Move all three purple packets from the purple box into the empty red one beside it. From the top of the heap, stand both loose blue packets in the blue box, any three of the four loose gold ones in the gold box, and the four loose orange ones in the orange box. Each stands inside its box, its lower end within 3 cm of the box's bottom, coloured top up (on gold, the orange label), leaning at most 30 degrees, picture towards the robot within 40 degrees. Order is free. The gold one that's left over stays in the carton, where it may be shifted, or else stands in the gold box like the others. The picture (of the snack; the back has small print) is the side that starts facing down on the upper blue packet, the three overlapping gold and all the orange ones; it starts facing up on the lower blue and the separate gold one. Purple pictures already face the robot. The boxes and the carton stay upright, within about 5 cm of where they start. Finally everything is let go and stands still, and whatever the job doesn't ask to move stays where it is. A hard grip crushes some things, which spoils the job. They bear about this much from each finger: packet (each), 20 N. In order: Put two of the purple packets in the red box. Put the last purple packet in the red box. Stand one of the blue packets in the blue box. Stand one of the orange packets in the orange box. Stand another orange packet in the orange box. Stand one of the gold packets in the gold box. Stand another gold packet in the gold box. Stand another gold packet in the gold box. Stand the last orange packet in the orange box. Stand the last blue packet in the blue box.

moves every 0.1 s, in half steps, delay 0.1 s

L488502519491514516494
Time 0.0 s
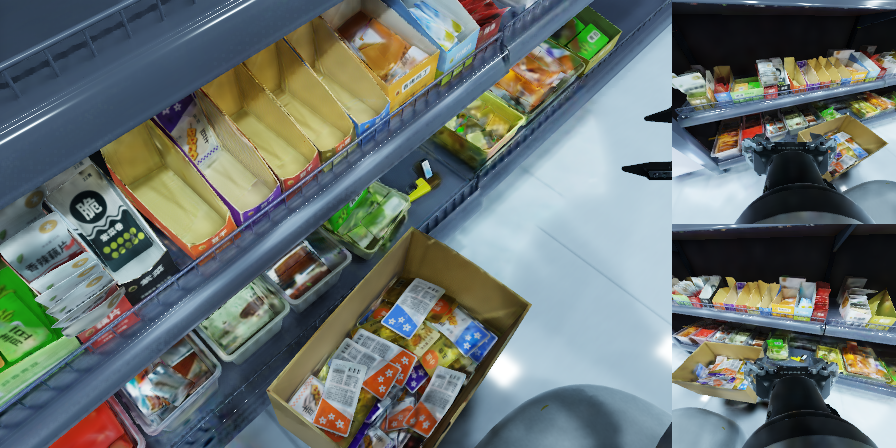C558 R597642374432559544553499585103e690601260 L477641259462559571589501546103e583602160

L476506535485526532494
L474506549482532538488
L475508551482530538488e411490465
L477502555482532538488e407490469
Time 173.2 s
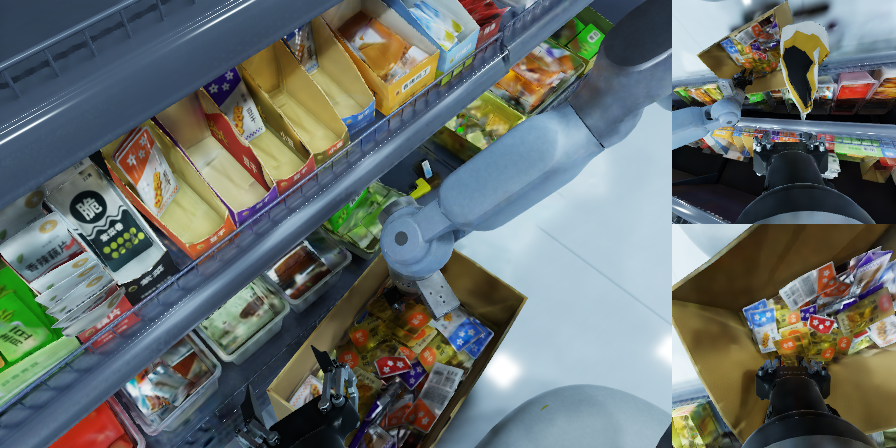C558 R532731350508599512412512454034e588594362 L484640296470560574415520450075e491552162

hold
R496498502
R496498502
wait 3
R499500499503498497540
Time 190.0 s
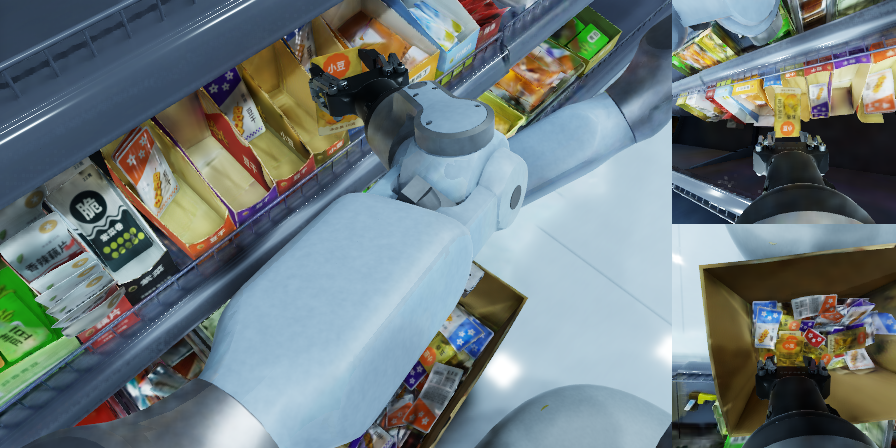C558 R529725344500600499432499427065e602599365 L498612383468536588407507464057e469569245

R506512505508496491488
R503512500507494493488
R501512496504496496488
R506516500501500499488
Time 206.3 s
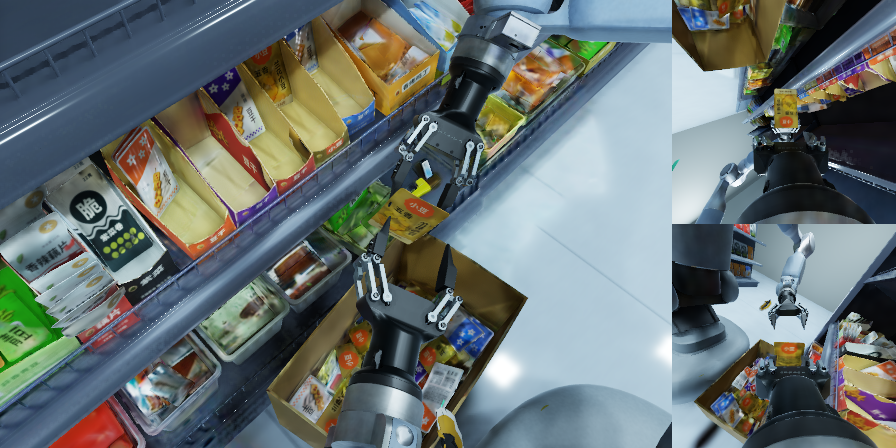C558 R521641342458552426410465526057e638586376 L523630332526506596410464526075e474574191

R496498499
R496498499
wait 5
L504504517499502499500
L507506531498502496500
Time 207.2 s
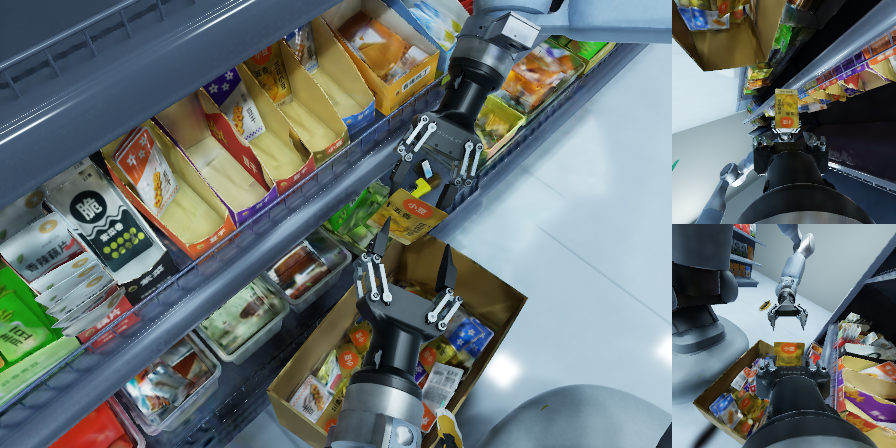C558 R521641342458552426410464526057e638586376 L523631333526506596410465526075e474575191

L504502525
L501502523
L501504523499502499500
L504500525
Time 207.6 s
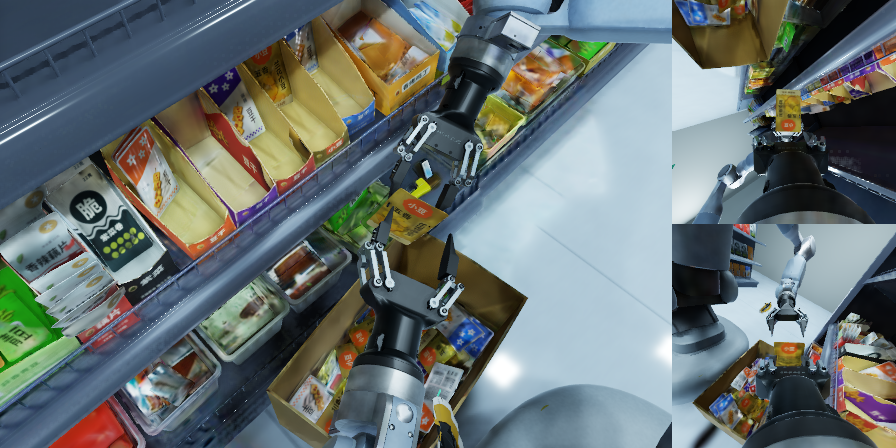C558 R521641342458552426410464526057e638586376 L525632337527506596410467528075e473577195

L499498516
L501498511
L499500513
L499498516
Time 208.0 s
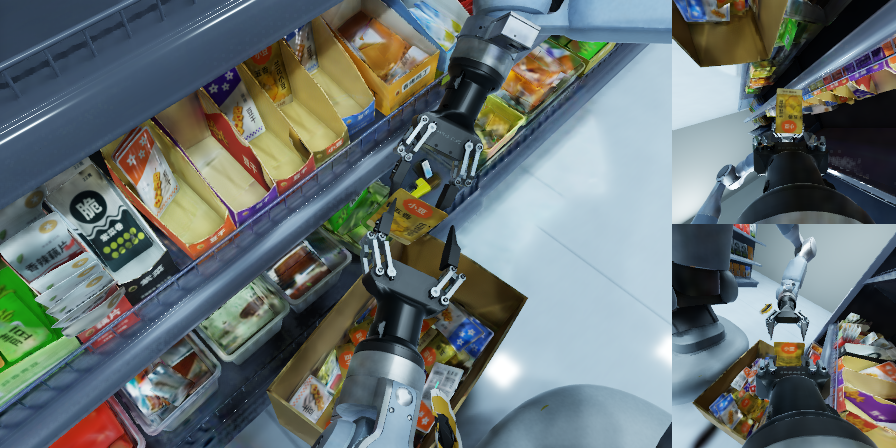C558 R521641342458552426410464526057e638586376 L526632340528507596410468528075e473578198

L499498516
L499498516
L499498513
L496498507
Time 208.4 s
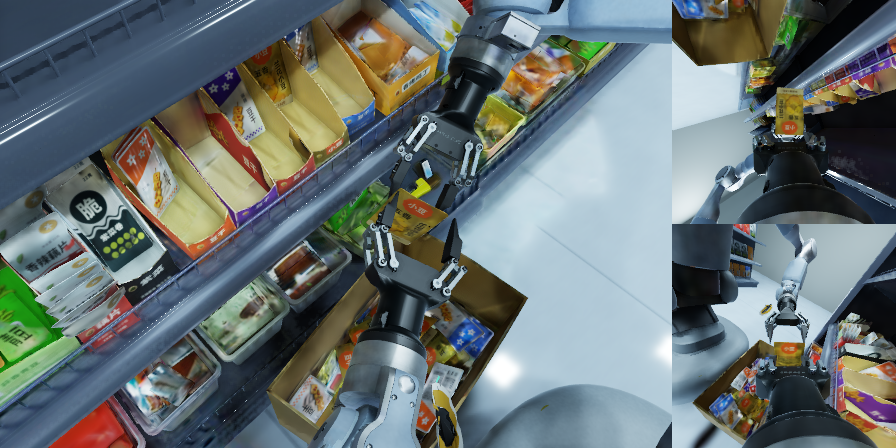C558 R521641342458552426410464526057e638586376 L526632343528507596410468529075e473580200

L496498504
L497498503
L497496503
L496496502
L496498502
L499500501
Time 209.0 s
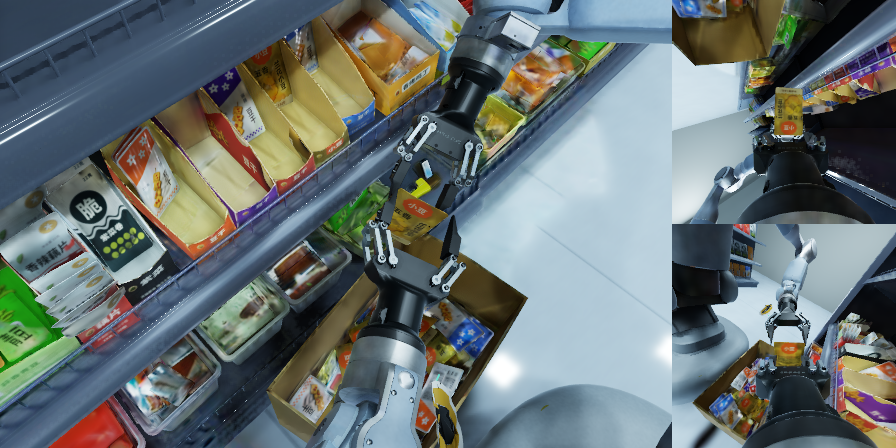C558 R521641342458552426410464526057e638586376 L526632344528506596410467528075e472580201

hold
L500500500500500500494
L500500500500500500494
L500500500500500500488
L500500500500500500488
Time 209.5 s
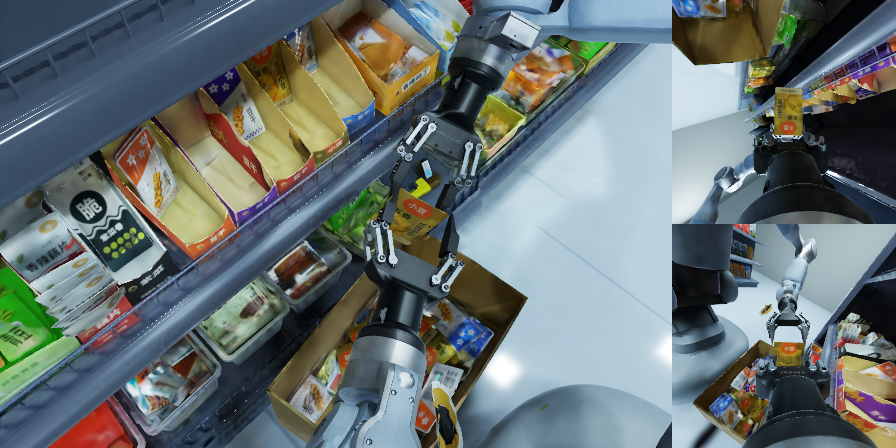C558 R521641342458552426410464526057e638586376 L526632344528506596410467528070e472580201

L500500500500500500488
L500500500500500500489
L500500500500500500492
L501500499500500500494
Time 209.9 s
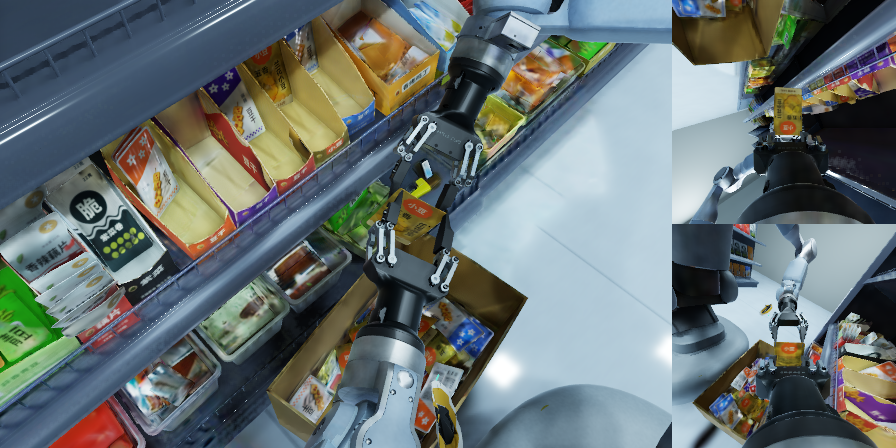C558 R521641342458552426410464526057e638586376 L526632344527506596410467528058e472580201

L501500499500500500494
L501500499500500500495
L501500499500500500505
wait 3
R500500500500500500517
R500500500500500500517
R500500500500500500513
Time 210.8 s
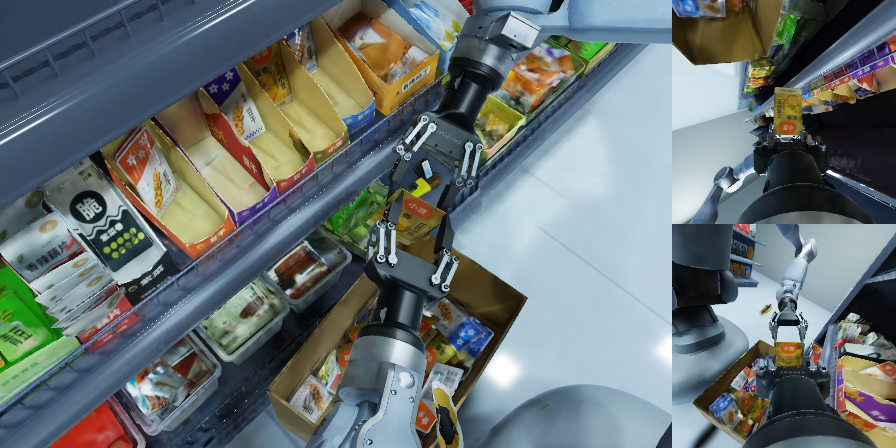C558 R521641342458552426410464526065e638586376 L526632344528506596410467528058e472580201

hold
hold
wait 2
R509490514
R517480529
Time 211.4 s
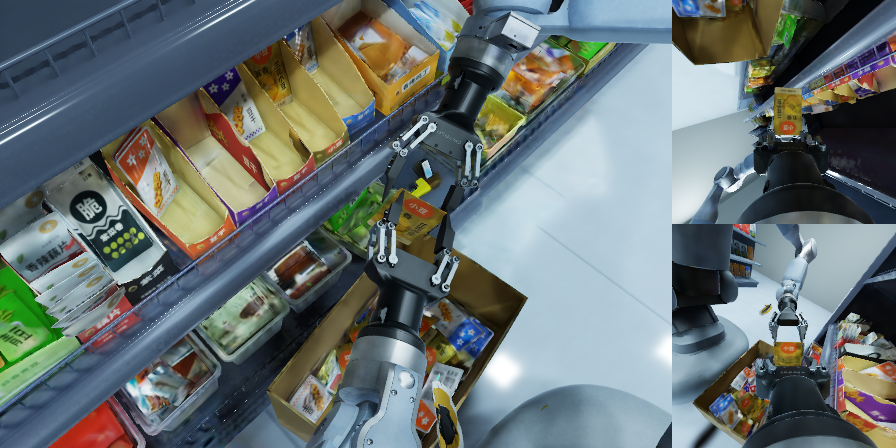C558 R521640342458551425410464526073e638585376 L526632344528506596410467528058e472580201

R522474541
R521472546
R533496549507498498500
R547520556515498495500
